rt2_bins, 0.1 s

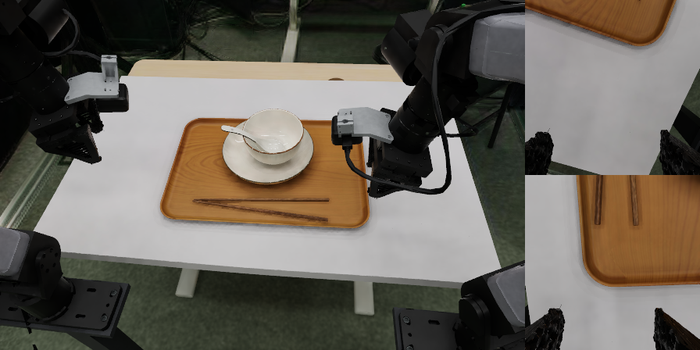R 200 -172 112, -1 27 -96, 100 -3 -2, 57. L 204 268 158, 6 -19 -98, -94 -34 0, 70. Camera -167 -67 560, 62 12 -78, 11 -99 -6

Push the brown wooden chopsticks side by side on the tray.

0 128 135 126 128 127 128 102 128 128 128 128 128 128 66
